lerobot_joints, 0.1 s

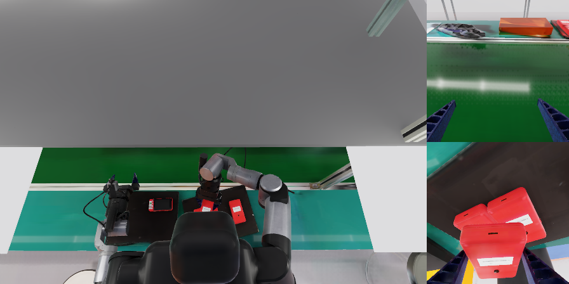R joints -74 -30 74 -75 -99 82 -14, 263 -22 82, -39 13 -91, -31 -95 0, 61. L joints 14 30 4 -102 24 6 82, 436 399 118, 96 4 -26, 4 -100 0, 103. Camera 58 -42 1281, 43 -2 -90, -4 -100 0
{"right_j1.pos": -74.4, "right_j2.pos": -29.6, "right_j3.pos": 73.8, "right_j4.pos": -75.2, "right_j5.pos": -98.7, "right_j6.pos": 81.9, "right_j7.pos": -14.1, "right_grip.pos": 59, "left_j1.pos": 14.1, "left_j2.pos": 30.4, "left_j3.pos": 4.2, "left_j4.pos": -101.6, "left_j5.pos": 23.9, "left_j6.pos": 6.4, "left_j7.pos": 82.2, "left_grip.pos": 100}

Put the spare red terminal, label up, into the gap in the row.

{"right_j1.pos": -76.4, "right_j2.pos": -26.9, "right_j3.pos": 74.9, "right_j4.pos": -64.4, "right_j5.pos": -97.7, "right_j6.pos": 89.9, "right_j7.pos": -36.2, "right_grip.pos": 42, "left_j1.pos": 14.1, "left_j2.pos": 30.4, "left_j3.pos": 4.2, "left_j4.pos": -101.6, "left_j5.pos": 23.9, "left_j6.pos": 6.4, "left_j7.pos": 82.2, "left_grip.pos": 100}
